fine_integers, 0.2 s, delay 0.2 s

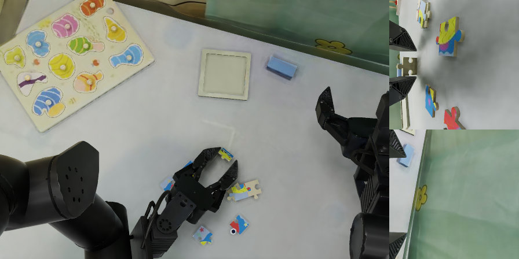R 477 -220 157, 80 12 -59, 16 -99 0, 103. L 307 -16 22, 74 -36 -57, 43 90 0, 39. Camera 168 13 1033, 18 4 -98, 24 -97 0
47708,-21987,15715,-27352,-2159,-13876,10300,30733,-1611,2176,4876,21369,-2569,3875

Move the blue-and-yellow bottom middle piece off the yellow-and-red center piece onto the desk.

47708,-21987,15715,-27352,-2159,-13876,10300,30976,-1163,2350,4688,21400,-2467,4498
